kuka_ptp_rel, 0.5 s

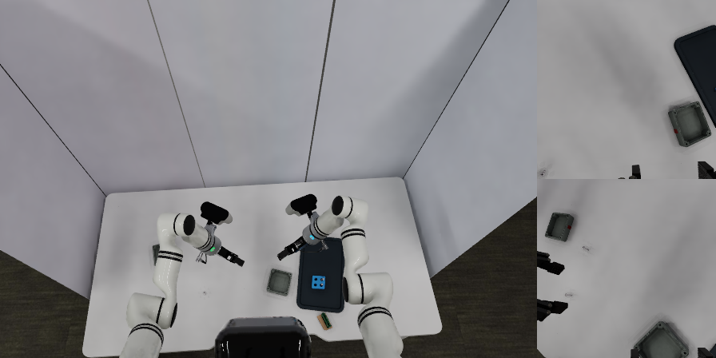R joints 64 112 -50 -32 26 89 -31, 402 -85 184, -5 43 -90, 50 -77 -39, 64. L joints -56 -117 70 57 -30 -94 18, 388 98 182, 3 -33 -94, -51 -82 27, 64. Camera -9 -13 1401, 49 -1 -87, -3 -100 0

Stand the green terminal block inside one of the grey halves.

R: PTP_REL {A1 -11.63, A2 8.40, A3 -4.58, A4 -22.46, A5 -5.28, A6 8.19, A7 3.69}
R: GRIP(53.3)
L: PTP_REL {A1 8.59, A2 -11.36, A3 6.78, A4 9.72, A5 10.18, A6 7.02, A7 -9.72}
L: GRIP(44.7)
